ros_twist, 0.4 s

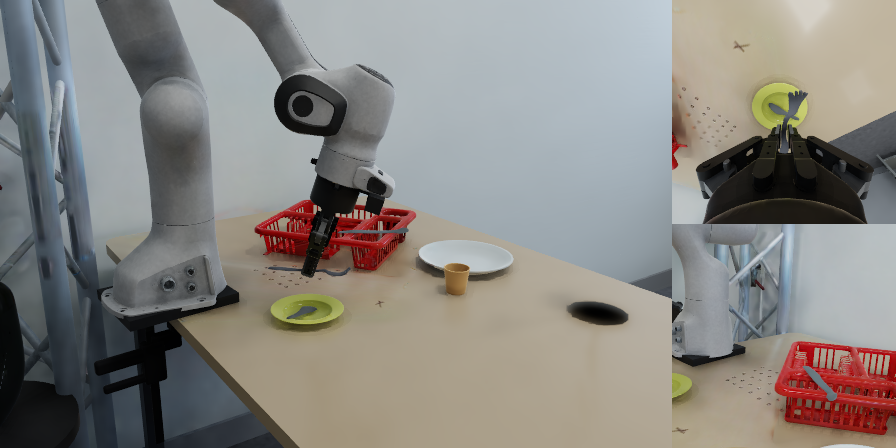R 128 -218 101, -24 20 -95, -68 -73 1, 11. Camera -446 -1062 480, 57 77 -29, 80 -60 0

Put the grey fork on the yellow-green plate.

twist: {linear: {x: -0.008, y: 0.002, z: -0.070}, angular: {x: 0.00, y: 0.00, z: -0.01}}
gripper: {position: 0.000}
